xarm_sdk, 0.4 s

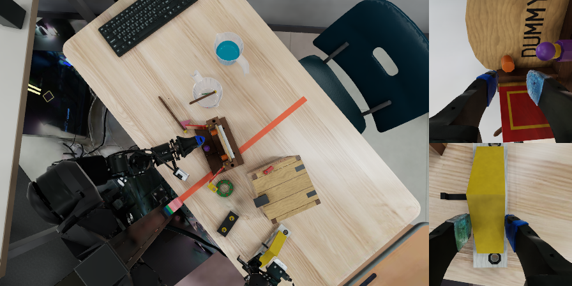R 198 -304 61, 55 11 -83, 19 -98 0, 32. L 268 101 98, 95 -31 -10, -10 3 -99, 30. Camera 251 21 1074, 4 5 -100, 78 -62 0
right.set_servo_cartesian([198.3, -303.8, 61.2, 180.0, -34.4, 10.8])
right.set_gripper_position(297)
left.set_servo_cartesian([267.6, 100.9, 98.4, -95.8, 0.0, -108.0])
left.set_gripper_position(278)

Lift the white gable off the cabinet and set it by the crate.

right.set_servo_cartesian([201.3, -304.0, 62.2, 179.9, -34.6, 10.8])
right.set_gripper_position(0)
left.set_servo_cartesian([267.8, 101.3, 98.5, -95.8, 0.0, -108.0])
left.set_gripper_position(274)
